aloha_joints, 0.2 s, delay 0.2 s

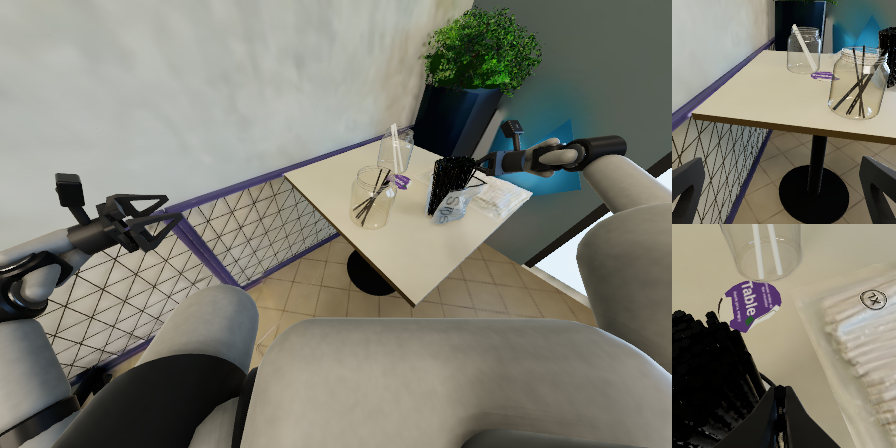R joints -20 61 5 -97 55 44 -28, 634 -396 189, 78 34 -53, 34 -94 -10, 5. L joints 33 38 76 -121 55 30 -82, 372 425 231, 75 -66 -6, -66 -75 1, 89. Torso joints 520. Base. Camera 65 58 498, 70 1 -72, 1 -100 0
[0.582, 0.662, 1.335, -2.112, 0.952, 0.531, -1.424, 0.99, -0.349, 1.069, 0.087, -1.689, 0.956, 0.767, -0.494, 0.05, 0.520, 0.000, 0.000, 0.000]

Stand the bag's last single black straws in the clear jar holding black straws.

[0.582, 0.662, 1.335, -2.112, 0.952, 0.531, -1.424, 0.99, -0.379, 1.069, 0.085, -1.687, 0.957, 0.791, -0.495, 0.03, 0.520, 0.000, 0.000, 0.000]
